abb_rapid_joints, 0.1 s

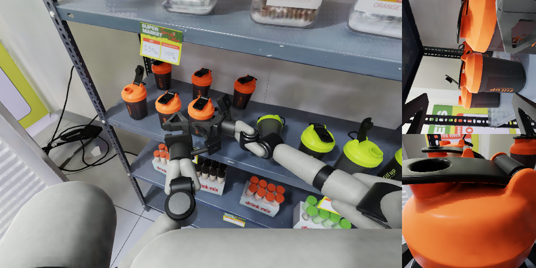R joints -19 24 -40 -86 29 -7 -26, 585 57 72, 50 86 -11, 86 -50 -4, 78. L joints 25 32 -33 -139 -90 42 -6, 488 118 125, 100 8 -1, -1 -11 -99, 89. Torso joints 688. Base. Camera 63 62 532, 70 -1 -72, 0 -100 1
T_ROB_R: MoveAbsJ [-18.6,24.5,-40.3,-85.8,28.8,-6.7,-25.5], vmax, fine, tool0;
T_ROB_R: g_MoveTo 77.7;
T_ROB_L: MoveAbsJ [25.4,31.7,-33.1,-138.7,-89.7,41.6,-6.5], vmax, fine, tool0;
T_ROB_L: g_MoveTo 89.2;
Set_torso [688.3];
Set_base [0.0,0.0,0.0];

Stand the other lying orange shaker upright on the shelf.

T_ROB_R: MoveAbsJ [-18.5,24.4,-40.3,-85.8,28.7,-6.7,-25.7], vmax, fine, tool0;
T_ROB_R: g_MoveTo 65.4;
T_ROB_L: MoveAbsJ [25.3,31.8,-33.2,-138.7,-89.6,41.7,-6.4], vmax, fine, tool0;
T_ROB_L: g_MoveTo 90.0;
Set_base [0.0,0.1,0.0];
